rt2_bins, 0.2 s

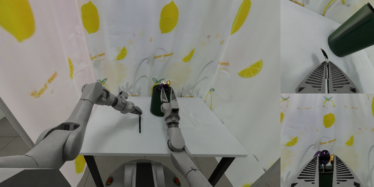R 424 -153 238, 92 -1 40, -1 -100 0, 46. L 406 21 53, 38 -64 -67, -27 -77 58, 5. Base. Camera -238 25 592, 86 0 -50, 0 -100 0

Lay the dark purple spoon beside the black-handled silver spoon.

0 131 128 129 128 128 128 154 129 129 124 127 135 128 251 128 128 128
